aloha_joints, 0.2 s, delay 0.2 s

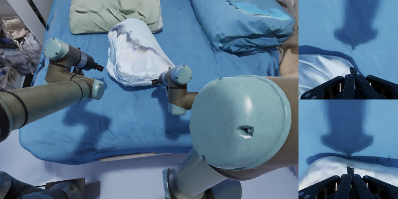R joints 85 -74 135 -180 -82 -14, 535 -180 62, 49 11 -86, -21 98 0, 0. L joints 67 -69 116 -168 -96 7, 625 151 97, 41 -28 -87, 53 85 -3, 0. Camera 84 -18 759, 43 -12 -89, -12 -99 7
[1.162, -1.197, 2.030, -2.926, -1.677, 0.126, 0.00, 1.481, -1.298, 2.353, -3.142, -1.429, -0.249, 0.00]

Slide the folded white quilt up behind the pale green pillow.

[1.111, -1.245, 2.101, -2.961, -1.630, 0.068, 0.00, 1.481, -1.298, 2.353, -3.142, -1.429, -0.249, 0.00]
